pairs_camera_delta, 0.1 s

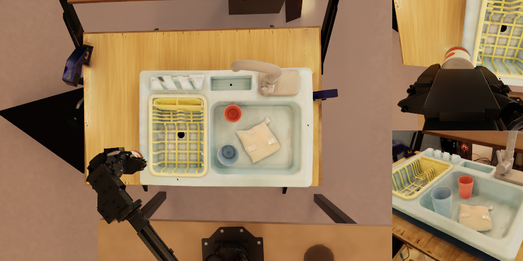R -146 70 766, 9 -3 100, 99 -9 -9, 45. Camera 913, -10 3 -99

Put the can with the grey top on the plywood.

position x=-49 y=+5 z=+40 rotation rx=-0.4 ry=+0.6 rz=-4.1 grip=-45
